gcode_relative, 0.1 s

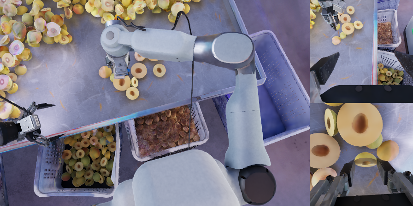R 552 64 449, 18 8 -98, 9 99 10, 41. L 340 291 609, 19 -72 -67, -98 -11 -16, 101. Camera 84 31 1438, 26 -7 -96, -26 -96 0

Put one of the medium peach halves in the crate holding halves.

T1 G91 G1 X1.3 Y0.6 Z6.1 A0.1 B-0.2 C0.0 S39.1
T2 G91 G1 X0.0 Y0.0 Z0.0 A0.0 B0.0 C0.0 S100.7
